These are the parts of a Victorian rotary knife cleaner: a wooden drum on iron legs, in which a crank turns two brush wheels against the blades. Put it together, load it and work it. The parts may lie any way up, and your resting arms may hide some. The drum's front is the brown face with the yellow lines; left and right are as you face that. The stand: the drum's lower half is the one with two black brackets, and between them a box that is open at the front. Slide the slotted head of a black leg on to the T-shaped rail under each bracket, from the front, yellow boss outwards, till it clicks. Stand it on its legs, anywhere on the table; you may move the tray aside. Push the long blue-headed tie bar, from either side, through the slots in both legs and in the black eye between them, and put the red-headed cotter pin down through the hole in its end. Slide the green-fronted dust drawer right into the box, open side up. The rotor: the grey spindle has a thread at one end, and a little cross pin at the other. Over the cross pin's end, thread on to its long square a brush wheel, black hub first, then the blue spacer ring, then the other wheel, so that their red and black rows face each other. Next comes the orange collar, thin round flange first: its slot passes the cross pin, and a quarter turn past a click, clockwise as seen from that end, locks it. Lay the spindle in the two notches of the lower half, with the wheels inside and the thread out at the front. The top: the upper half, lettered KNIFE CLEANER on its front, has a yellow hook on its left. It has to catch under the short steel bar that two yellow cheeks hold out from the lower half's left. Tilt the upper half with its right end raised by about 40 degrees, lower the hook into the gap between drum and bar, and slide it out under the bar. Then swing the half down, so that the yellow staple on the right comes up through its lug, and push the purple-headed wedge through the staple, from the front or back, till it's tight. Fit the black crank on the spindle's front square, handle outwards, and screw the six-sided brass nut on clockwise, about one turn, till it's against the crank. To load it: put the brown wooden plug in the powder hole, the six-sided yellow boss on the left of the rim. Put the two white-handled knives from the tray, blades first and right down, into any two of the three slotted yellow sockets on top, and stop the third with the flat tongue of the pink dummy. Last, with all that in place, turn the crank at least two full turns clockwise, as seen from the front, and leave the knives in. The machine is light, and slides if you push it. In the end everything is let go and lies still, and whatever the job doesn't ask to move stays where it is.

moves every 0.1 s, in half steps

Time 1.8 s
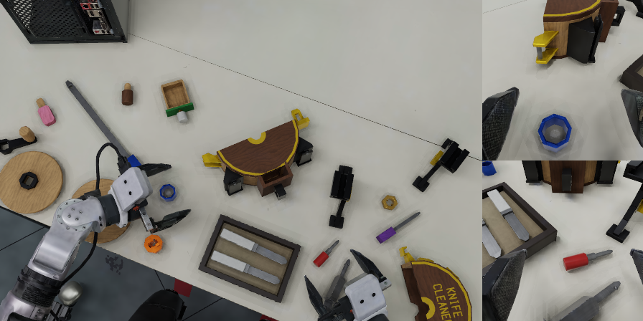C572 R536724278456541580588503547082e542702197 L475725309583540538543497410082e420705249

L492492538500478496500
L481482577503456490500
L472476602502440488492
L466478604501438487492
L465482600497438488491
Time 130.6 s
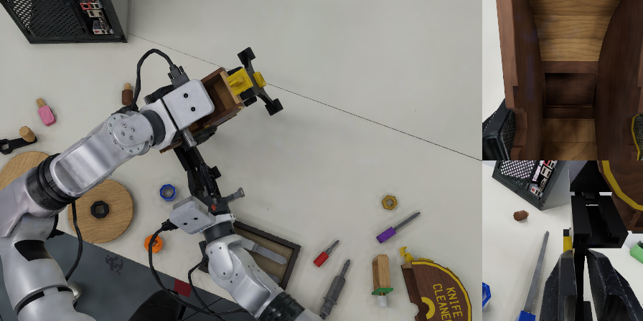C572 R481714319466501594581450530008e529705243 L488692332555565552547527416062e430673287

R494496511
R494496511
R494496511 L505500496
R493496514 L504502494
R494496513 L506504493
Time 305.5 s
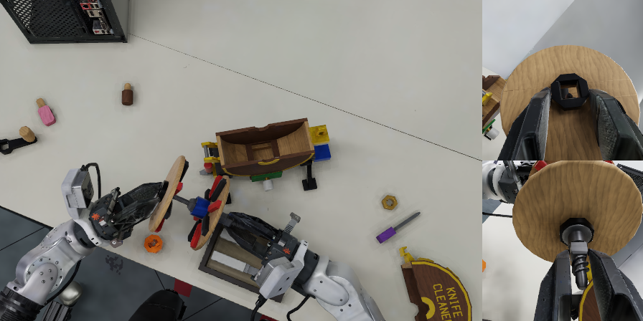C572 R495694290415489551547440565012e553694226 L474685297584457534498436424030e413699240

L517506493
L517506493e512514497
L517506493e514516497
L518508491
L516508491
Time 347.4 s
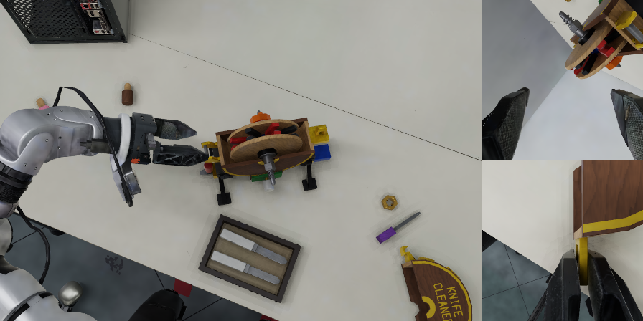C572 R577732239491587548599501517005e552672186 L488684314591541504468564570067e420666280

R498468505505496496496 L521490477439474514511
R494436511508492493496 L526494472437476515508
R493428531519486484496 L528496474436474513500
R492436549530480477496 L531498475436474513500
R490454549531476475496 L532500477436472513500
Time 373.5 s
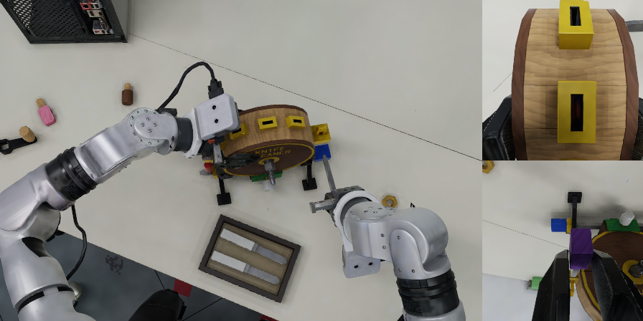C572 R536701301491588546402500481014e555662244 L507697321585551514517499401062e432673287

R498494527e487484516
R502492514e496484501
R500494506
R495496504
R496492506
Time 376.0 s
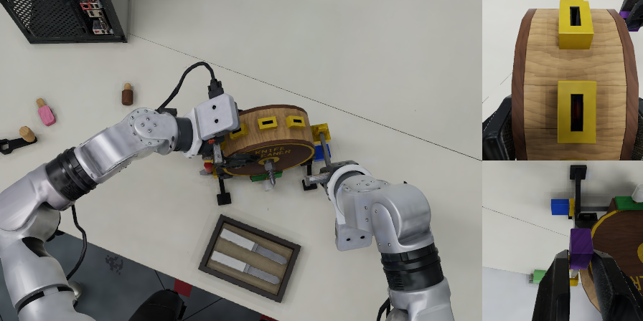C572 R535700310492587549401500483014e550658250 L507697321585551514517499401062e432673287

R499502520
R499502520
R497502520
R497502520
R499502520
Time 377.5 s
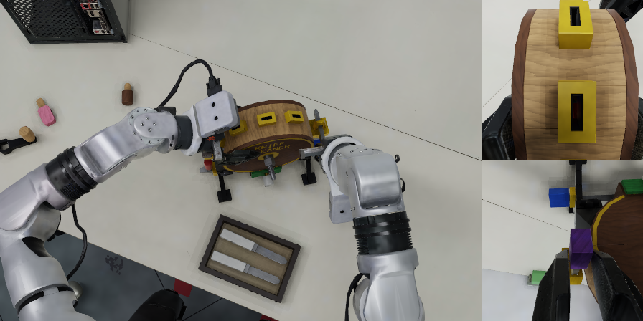C572 R533701319491588548401499484014e540655258 L507697323584551517520500402062e432673287

R499502524 L503502490
R500502522 L503502490
R503502518505500496490 L504502488
R500502515505498496490 L503502486498506501490
R502502514507498495490 L503502486498506501490
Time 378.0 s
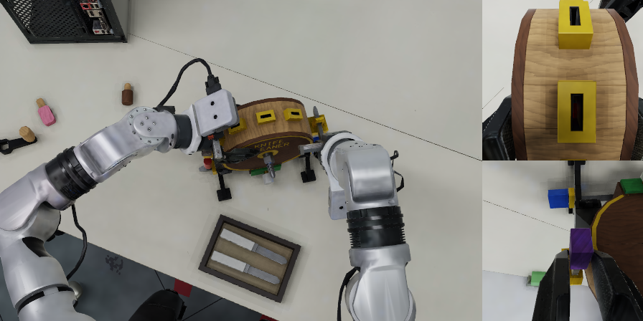C572 R533701320490588547401498484014e538654259 L507697324584551518521501402062e432673287

R502502514507498495490 L505502485498506501490
R501502513507498495490 L505502485498506501490
R501502513505500496490 L505502485498506501490
R499502513506500498490 L505502485498506501490
R500500506504500499514 L505502485496506501490
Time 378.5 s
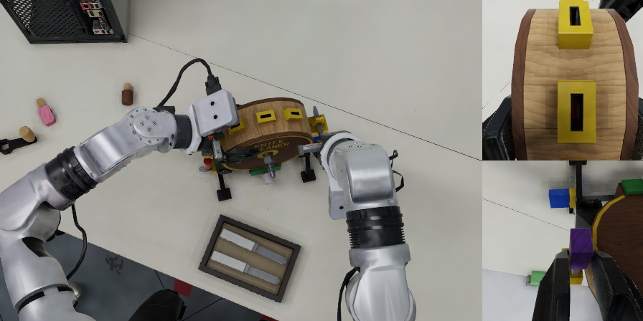C572 R533701320491588547401499483014e538654259 L507697324584551519521501402062e432673287

R498496501502500499511 L505502485496506501490
R499484492500500500507 L503502486498506501490
R501478480 L504502488
R501468480 L504502488
R501466482 L501502493
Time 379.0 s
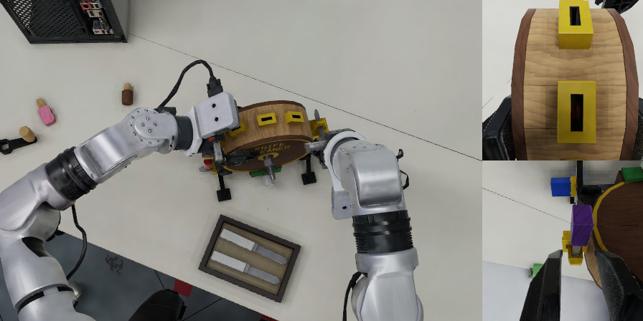C572 R534695319492587549401500484024e539652257 L507697323584552517519501402062e432673287

R501466480 L501502493
R503468480 L502502495
R503468480 L500502496
R503468480 L500502496
R501482487 L500502496
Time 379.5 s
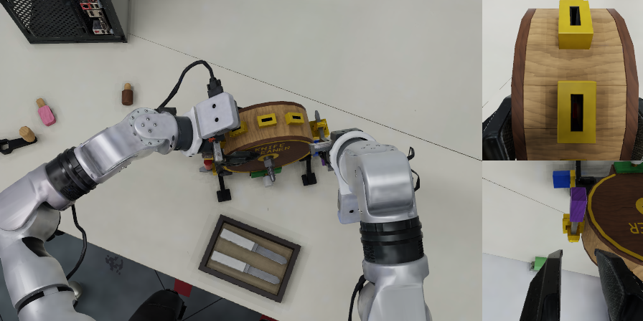C572 R534687316492586550401500484024e540647255 L507697322584552517519501402062e432673287

R501496491 L500502496
R502504495
R503504497
R503504497
R503504497
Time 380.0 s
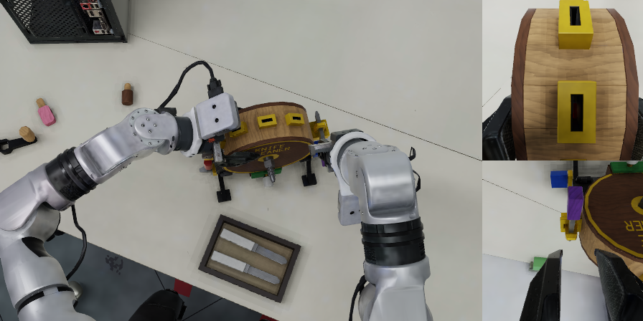C572 R534686316491587549401499483024e540647255 L507697322584552516518501402062e432673287

R503504497
hold
hold
hold
hold
L501502497497500499516
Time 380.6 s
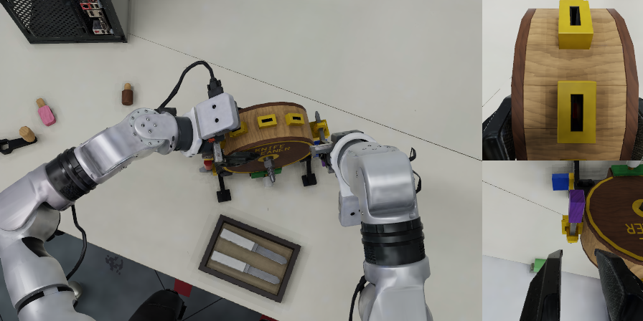C572 R534687315492587548401500484024e540647255 L507697322584552516518501402062e432673287

L501502497497500499516
L488494496497500499513
L474482504
L465474503
L463466504504496499500
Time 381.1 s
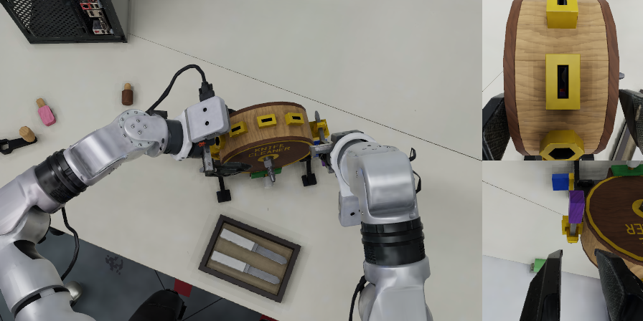C572 R534687315492587548401500484024e540647255 L503696319584553512516498401077e429672286

L465464503505496496500
L465462503505496496500
L479470506505496496500
L491478510507496495500
L498484512507496495500
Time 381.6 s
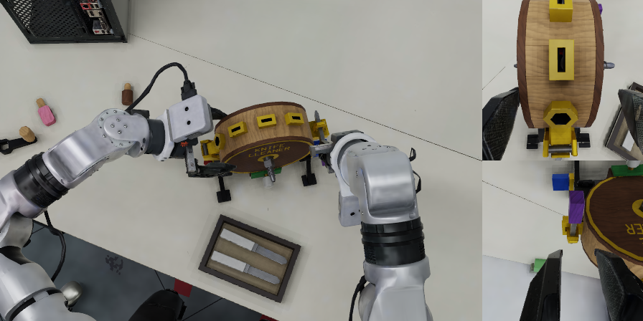C572 R534687315492587548401500484024e540647255 L498693318584553513516497401078e425669283

L498484512507496495500
L498484512506496498500
L498482512505496496500
L498486512506496498500
L500488511
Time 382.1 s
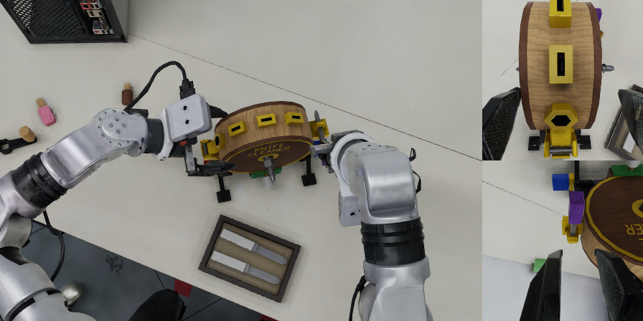C572 R534687315492587548401500484024e540647255 L498692319584552513517498401078e424669283

L499494509
L499498507
L498500505
hold
hold
L465510503502478499491
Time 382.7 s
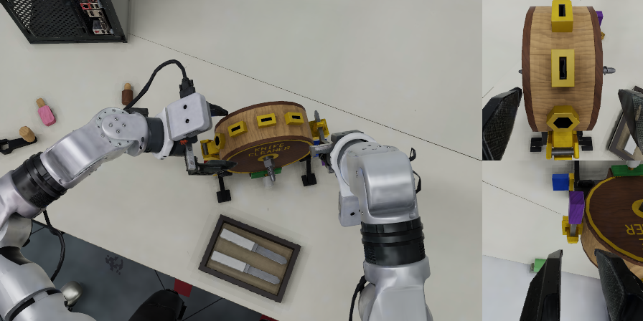C572 R534687315492587548401500484024e540647255 L497692320584552517520500402076e423668282

L429522507506456498491
L417528497505444496486
L430518492507446491490
L433514495509444490486
L433514499509444490490
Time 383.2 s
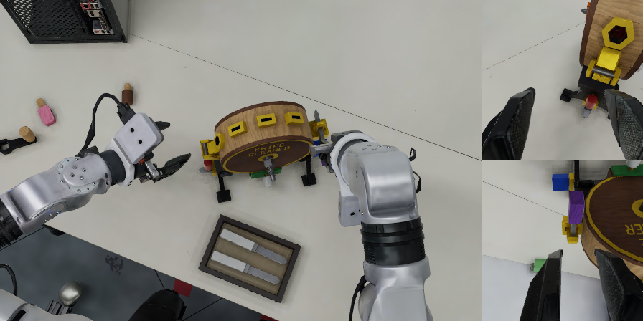C572 R534687315492587548401500484024e540647255 L476700322567551554561505421054e411662268

L433514499508442488486
L429522501506440489490
L424528498505438491495
L419532498503438492500
L415536498504438494500
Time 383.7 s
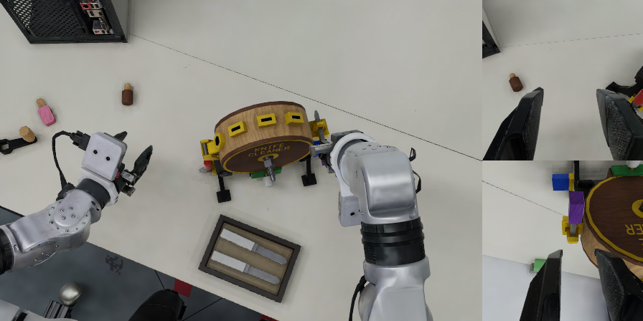C572 R534687315492587548401500484024e540647255 L459703323536543583591505458042e410658264

L415536498505438496500
L414538496504438499500
L412538495502438499500
L407540494502438499500
L401542495503436501500
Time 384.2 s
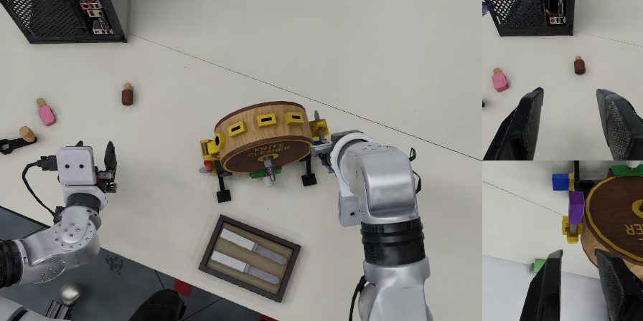C572 R534687315492587548401500484024e540647255 L443709324498538592600502501042e409666265

L397544496503438501500
L397544496503438501500
L395544497503440501500e500558489
L396544499503442501500e504558488
L411536508503454503500
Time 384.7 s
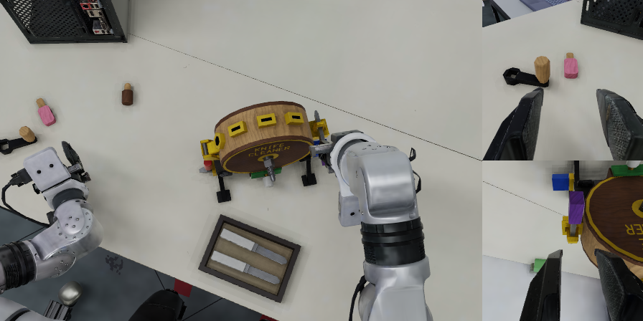C572 R534687315492587548401500484024e540647255 L419718326453535581586499550042e409680264

L428532514501466504500
L448532516498482505500
L464532519497494503500
L480524510
L491518499
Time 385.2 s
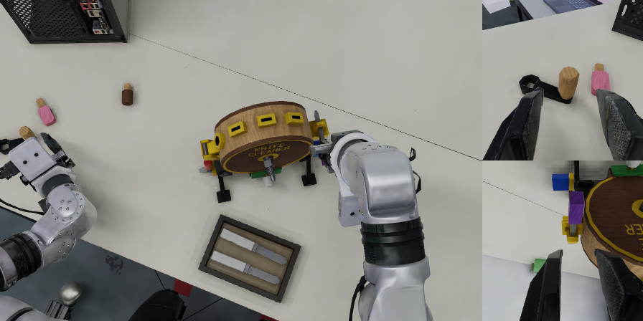C572 R534687315492587548401500484024e540647255 L410722330443533575579498561042e411685264

L498512494
L500510494
L500510494
L500510494
L500510494
L500508494
L500506496
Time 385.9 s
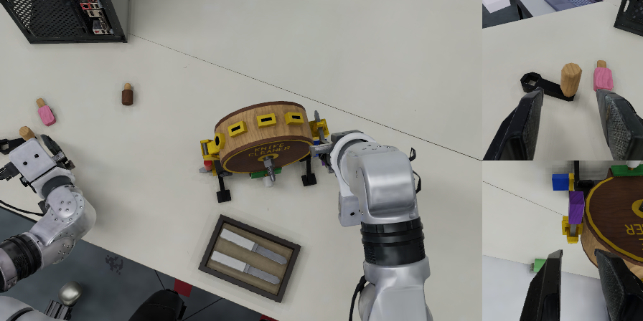C572 R534687315492587548401500484024e540647255 L410724329443534575580500560042e411685264

hold
hold
hold
L493506514
L487514527499502503500
L480516530
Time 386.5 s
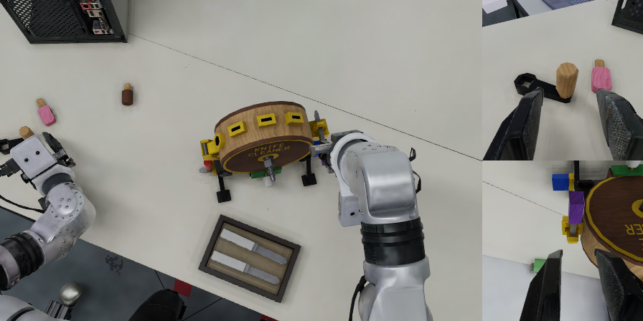C572 R534687315492587548401500484024e540647255 L409725332444534576581501559042e412686265

L478512526
L480508521
L483506517
L486504514
L488502513
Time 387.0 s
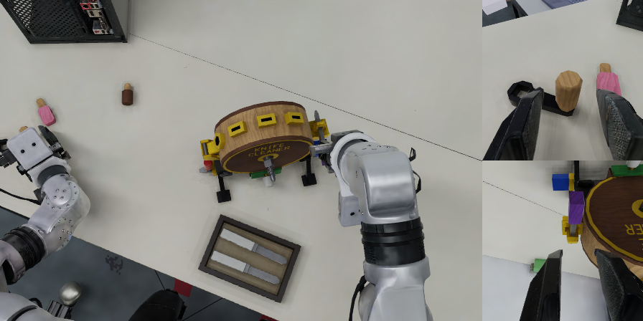C572 R534687315492587548401500484024e540647255 L406728336444534576581502558042e413688266

L491500510
L493498505
L497496503502498499460
L497494503502498499460
L497494503502498499473
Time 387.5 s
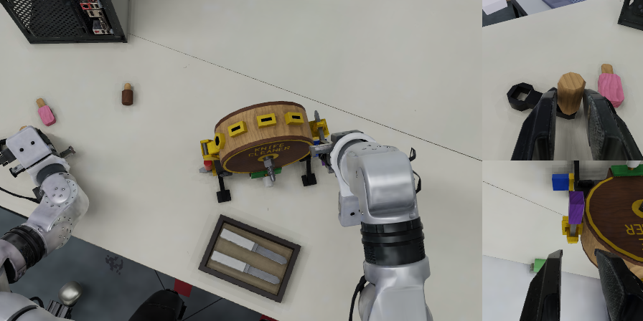C572 R534687315492587548401500484024e540647255 L406728336444534576581502559020e414688266

L497496503502498499481
L497496503502498499481
L499496503502498499481
hold
hold
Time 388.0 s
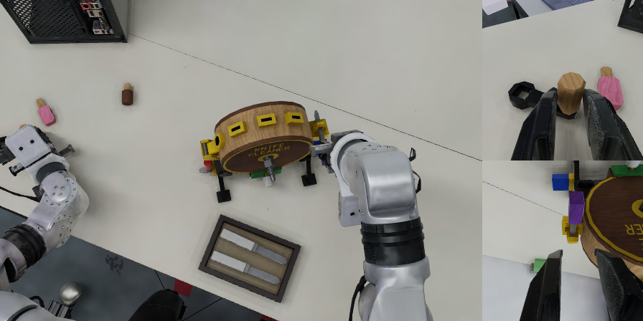C572 R534687315492587548401500484024e540647255 L405728337444534576581501559020e414688266

hold
hold
hold
hold
hold
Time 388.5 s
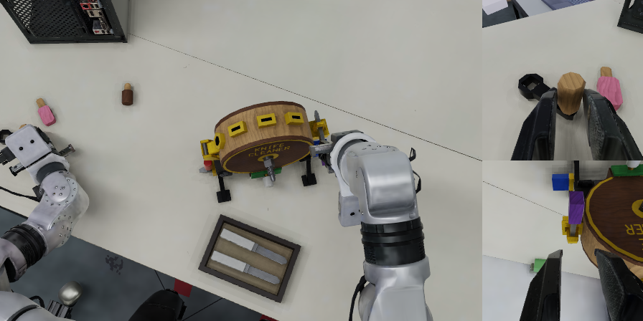C572 R534687315492587548401500484024e540647255 L406728337444534576581501559020e414688266

hold
hold
hold
hold
hold
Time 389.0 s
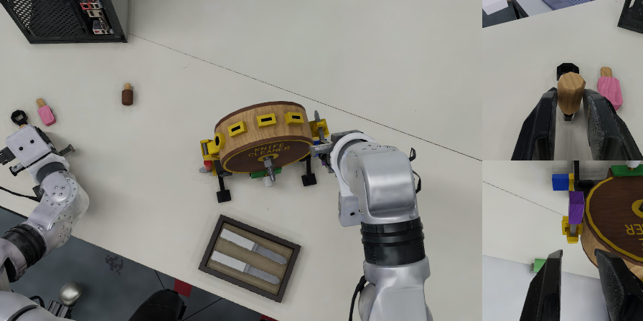C572 R534687315492587548401500484024e540647255 L406728337444534576581501559020e414688266

hold
hold
hold
hold
R474498467515490505506 L517454500500508496490
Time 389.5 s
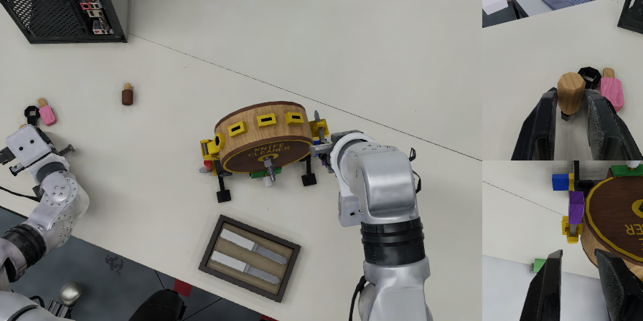C572 R535687315493587549401501484025e542647253 L405726337444534576581501559020e413686266

R448496435530480511506 L534406499500516494490
R427490394528478515509 L577392497500532485490
R421484379518484508507 L611406496499542477490
R445498380503496503509 L627418494500548474490
R464514389494502500507 L631418493502550473490
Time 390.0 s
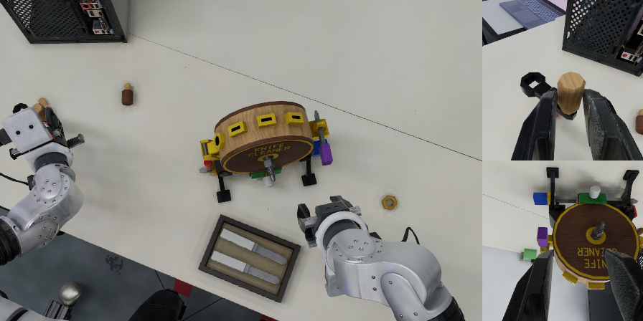C572 R527687292488580559402501478039e558653234 L423704337469537588592490537020e409668265

R479520409488504498509 L631422488504552477490e503440492
R488524423486504497507 L632422486504552479490e503454492
R493522440488504496500 L635416482511554485490
R496518452490506497500 L636404480516558487490
R497512471494504500500 L633408470521558494490e497510497
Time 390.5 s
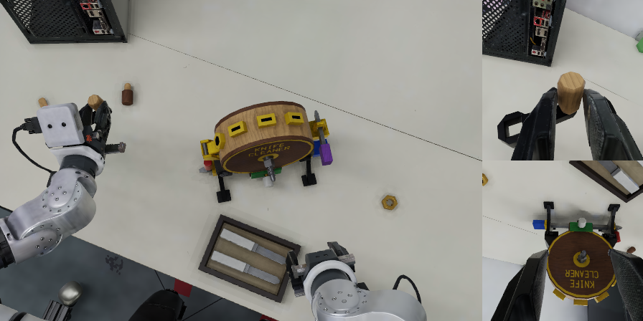C572 R525691278493584554402504480046e560651225 L450688333510534594597476499020e409661264

R498508486494504502500 L630408465525558497490
R500506496 L632420453528558506490
R501504497 L624452444523554510490
R499504498 L620484434519552516490
R499504498 L619504431518550523490
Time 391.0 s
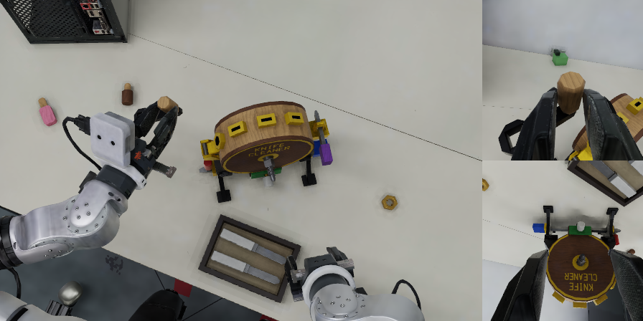C572 R525691277493584553402504481046e560651224 L480669322550512586586482452020e412666270

L616510425525548529490
L614516424527548530490
L602528427529546534490
L595536430531544533490
L586548435531544535490
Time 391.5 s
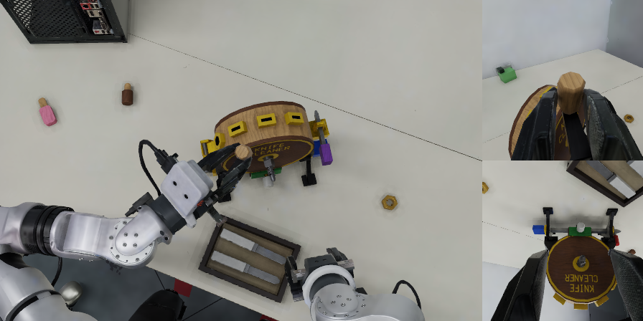C572 R525691277493585553402503482046e560651224 L505671305577507563562511422020e424675282

L579554438532544537490
L566560445533540539490
L560564450530538537490
L550562458527534534490
L542556466525530529490
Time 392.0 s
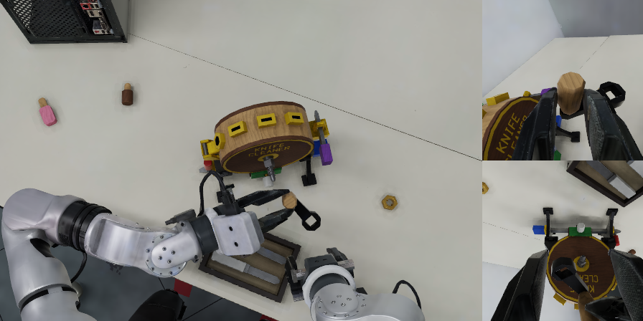C572 R525691277493585553402503482046e560651224 L519681293590516540532539413020e433678287

L534544473520524522490
L529536475518520519490
L518520486511512511490
L508510493505506507490
L503502497
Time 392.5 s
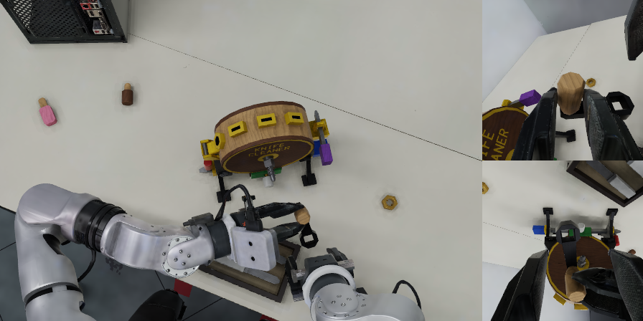C572 R525691277493585553402503482046e560651224 L523688289592524531515551415020e438678288

L503500497
L502500495
L502500495
hold
hold
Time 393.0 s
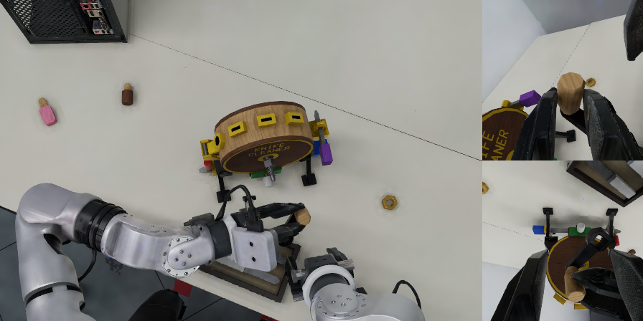C572 R525691277493585553402503482046e560651224 L524688289592524531515551415020e438678289

hold
hold
hold
hold
hold
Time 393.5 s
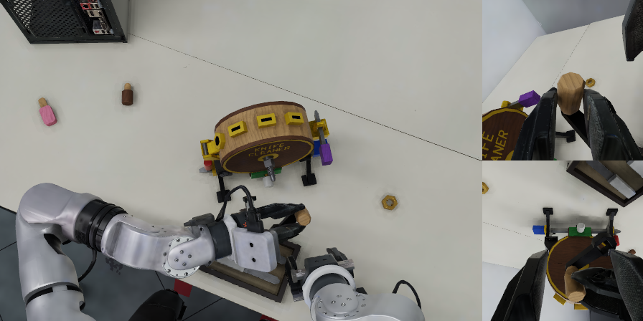C572 R525691277493585553402503482046e560651224 L524688289592524530515551415020e438678289

hold
hold
hold
hold
hold
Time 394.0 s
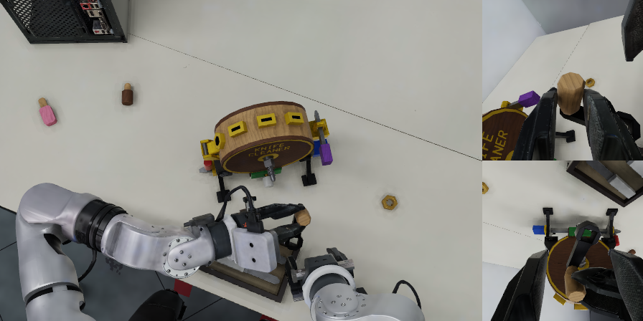C572 R525691277493585553402503482046e560651224 L524688289592524530514551415020e438678289

hold
hold
hold
hold
hold
